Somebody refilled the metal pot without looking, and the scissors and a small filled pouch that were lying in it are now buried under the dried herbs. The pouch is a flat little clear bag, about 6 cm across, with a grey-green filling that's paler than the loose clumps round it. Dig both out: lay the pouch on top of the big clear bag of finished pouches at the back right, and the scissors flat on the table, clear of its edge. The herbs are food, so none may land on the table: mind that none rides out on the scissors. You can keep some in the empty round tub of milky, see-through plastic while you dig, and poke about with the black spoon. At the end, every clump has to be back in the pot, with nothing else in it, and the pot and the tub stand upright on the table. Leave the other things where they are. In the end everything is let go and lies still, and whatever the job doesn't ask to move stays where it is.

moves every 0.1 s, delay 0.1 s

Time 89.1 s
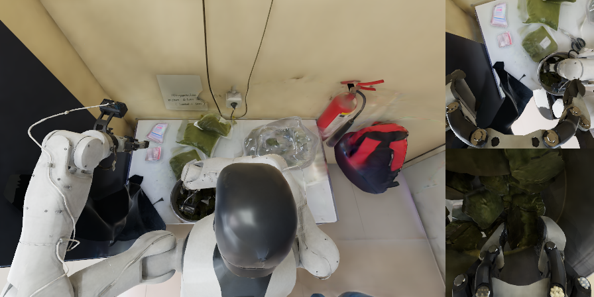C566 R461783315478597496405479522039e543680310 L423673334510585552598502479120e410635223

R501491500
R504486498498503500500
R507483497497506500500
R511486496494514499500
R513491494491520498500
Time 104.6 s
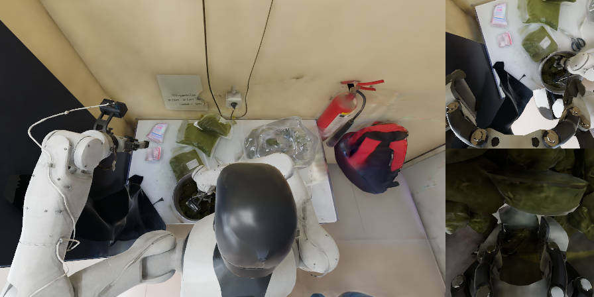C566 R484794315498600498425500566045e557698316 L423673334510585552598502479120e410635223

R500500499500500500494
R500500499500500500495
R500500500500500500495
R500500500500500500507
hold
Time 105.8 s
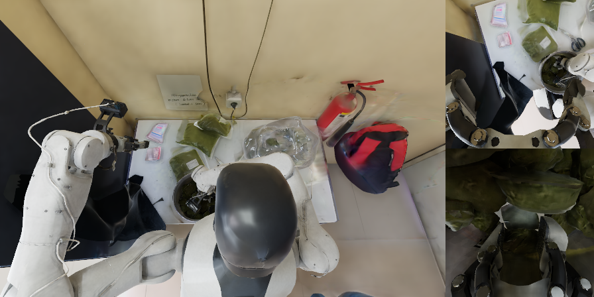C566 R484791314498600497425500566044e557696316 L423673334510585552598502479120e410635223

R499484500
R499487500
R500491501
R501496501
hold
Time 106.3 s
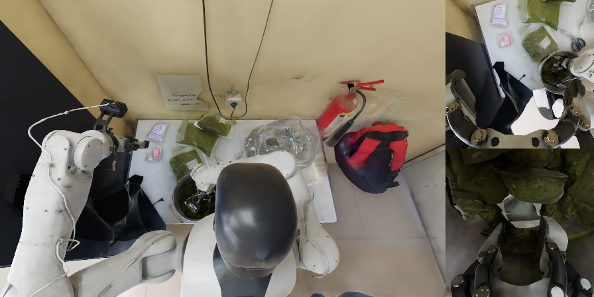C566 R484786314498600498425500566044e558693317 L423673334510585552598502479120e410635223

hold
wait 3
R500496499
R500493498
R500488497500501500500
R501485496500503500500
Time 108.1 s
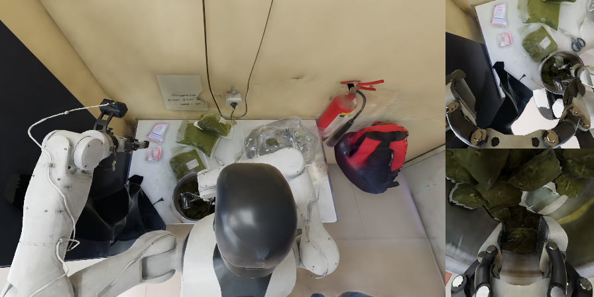C566 R488778305496600500487499599044e563688317 L423673334510585552598502479120e410635223

R504501490500520501500
R503500491500519501500
R503500492499513500500
R501500495499508500500
R500501498499504501500
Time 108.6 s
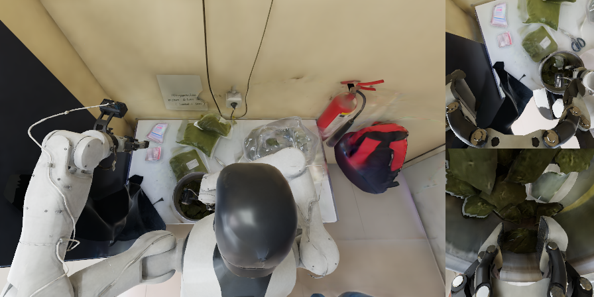C566 R490778302496600502515499599044e564688317 L423673334510585552598502479120e410635223

R500501498e499496500
Re498496499
hold
hold
hold
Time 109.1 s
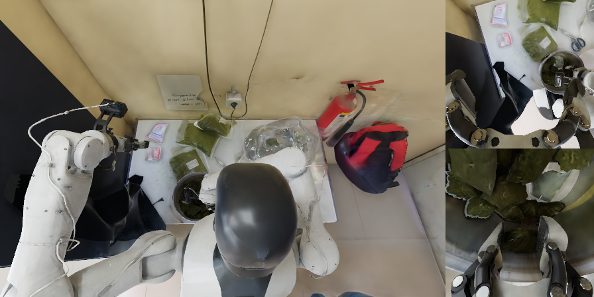C566 R490778301495600501517500599044e564687317 L423673334510585552598502479120e410635223

R500504499
R500506499
R500508499
R500508500
R500508501
R500507501
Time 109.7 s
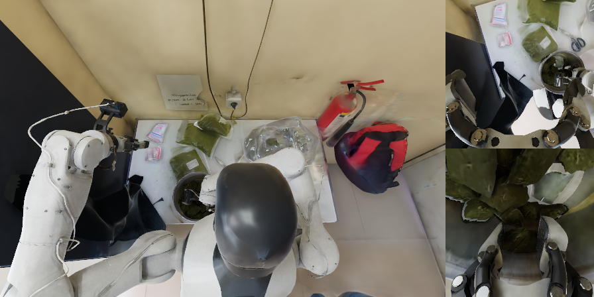C566 R490781301495600501516500599044e564689317 L423673334510585552598502479120e410635223

R500507500
R499508500
R499508500
R500508500
R500508500
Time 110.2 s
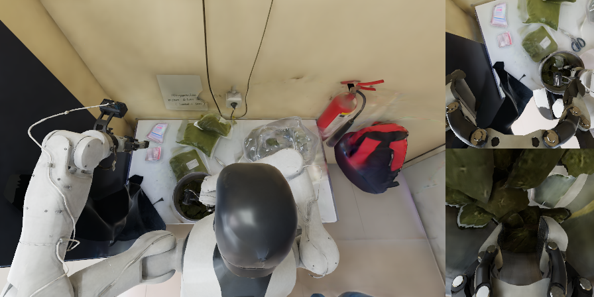C566 R490784301495600501516500599044e563690317 L423673334510585552598502479120e410635223

R500508500
R500508500
R500508500
R500506500
R500503500500500499514
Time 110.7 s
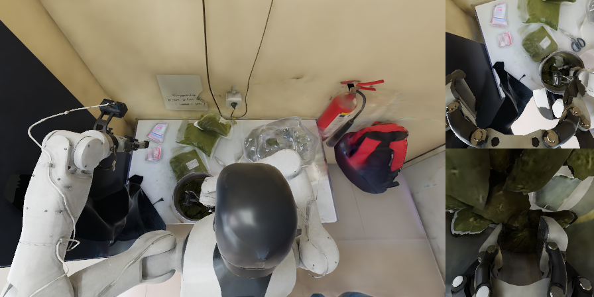C566 R490788301495600501516500599044e562692317 L423673334510585552598502479120e410635223

R500501500500500500511
R500501500500500500507
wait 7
R500495501
R500491500
R499483501500499500500
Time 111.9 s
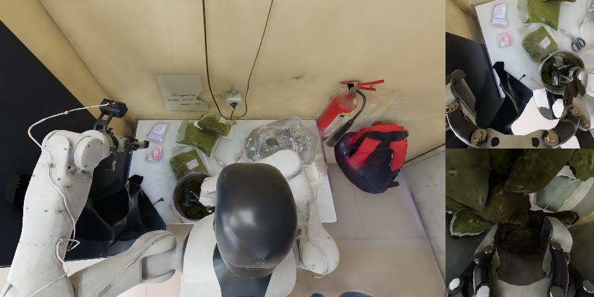C566 R490787301495600501516500599055e562691317 L423673334510585552598502479120e410635223

R499478501500497500500
R498479505501490500500
R498482507501484500500
R497490511501477500500
R495495514501473500500
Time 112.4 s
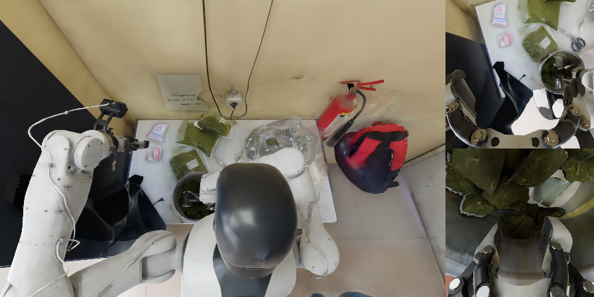C566 R489779303495600499492500600055e562686317 L423673334510585552598502479120e410635223

R495499515501471500500
R495499514501470500500
R495500514501470500500
R495500514500471500500
R495501514500472500500
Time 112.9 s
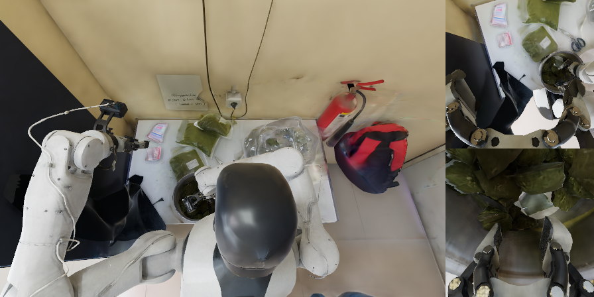C566 R487779310496600497440500580055e561685317 L423673334510585552598502479120e410635223

R495502514501473500500
R496506509501480500500
R497509506500486500500
R498509502499492500500
R499508500
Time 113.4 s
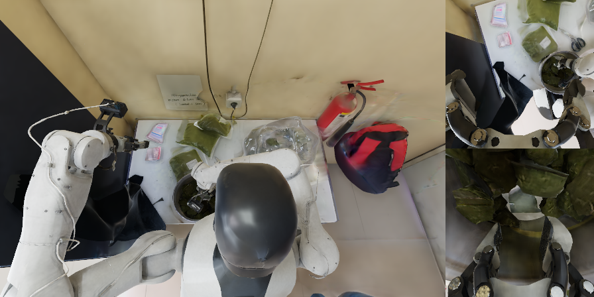C566 R485781315497600497417499556055e559687316 L423673334510585552598502479120e410635223

R499505499
R500502499
hold
hold
R499502500501499500505
R499505500501499500505
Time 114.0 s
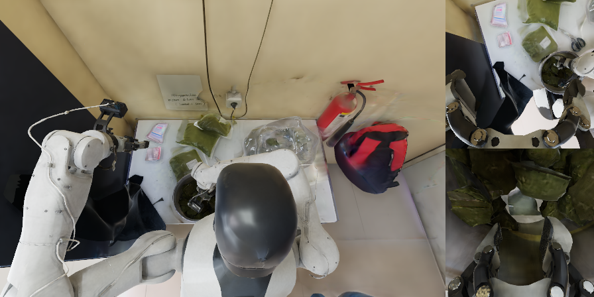C566 R485783315497600497417499556056e558689316 L423673334510585552598502479120e410635223

R499507498
R499507499500499499500
R499507500
R498507500
R499507500501499500500
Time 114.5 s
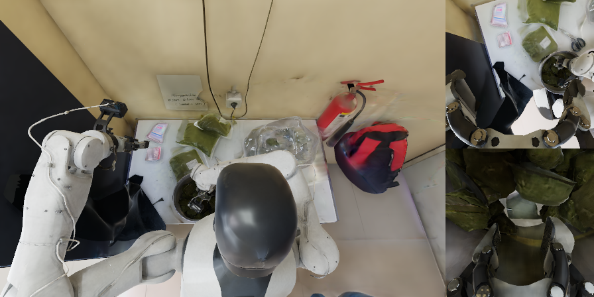C566 R484786315498600497416500554059e557690316 L423673334510585552598502479120e410635223

R499507499e495499498
R499506499e494498498
R500505501
R500506502
R499507500
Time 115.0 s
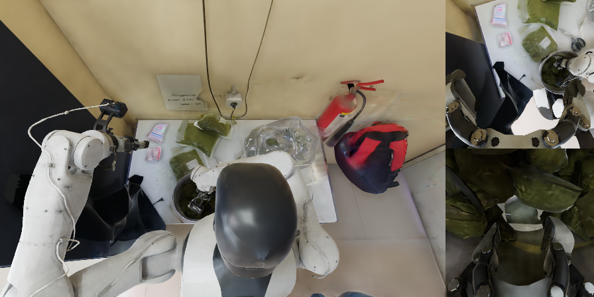C566 R484789315498600498416499553059e556691316 L423673334510585552598502479120e410635223

R499507499
R499507500
R500507500
R501507500
R501508501
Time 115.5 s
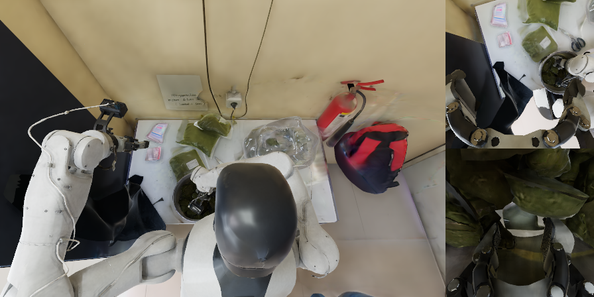C566 R483792314497600498416499554059e555693316 L423673334510585552598502479120e410635223

R502509501
R501509500
R501508500
R500507500
R500506500
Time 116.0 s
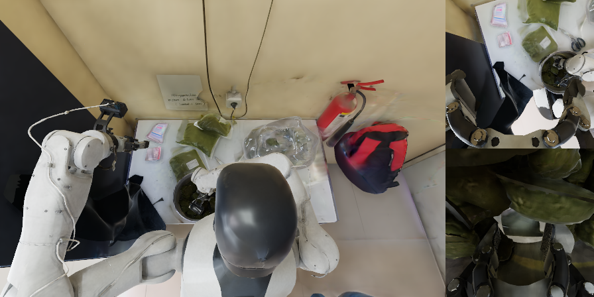C566 R484796315498600498415499553059e555696316 L423673334510585552598502479120e410635223

R500504500
R500502500
R500500500
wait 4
R500499500
R500499500500500500495
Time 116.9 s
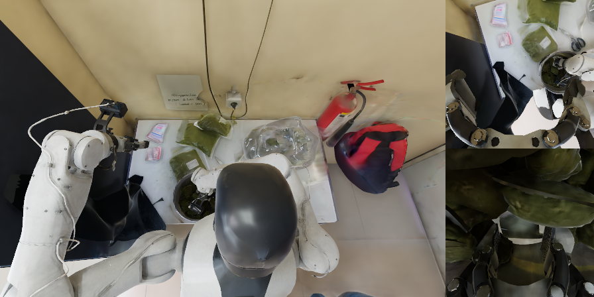C566 R484797315498600498416499554059e554696316 L423673334510585552598502479120e410635223

R500499500500500500495
R500499500500500500491
R500499500500500500491
R500499500500500500491
R500500500500500500491
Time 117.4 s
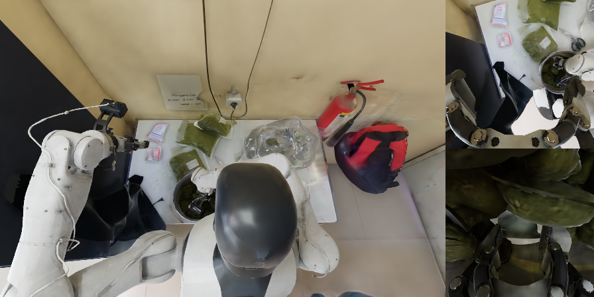C566 R484796315498600498416499554052e554696316 L423673334510585552598502479120e410635223

R500500500500500500491
R500500500500500500491
R500500500500500500491
R500500501500500500491
R500500501500500500491
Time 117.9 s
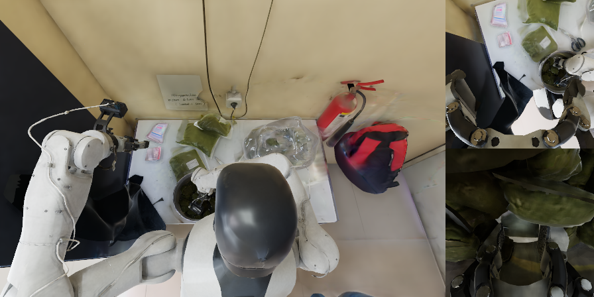C566 R484796315498600498416499554046e554696316 L423673334510585552598502479120e410635223

R500500501500500500491
R500500501500500500495
R500500501500500500495
R500500501501500500495
R500500501501500500506
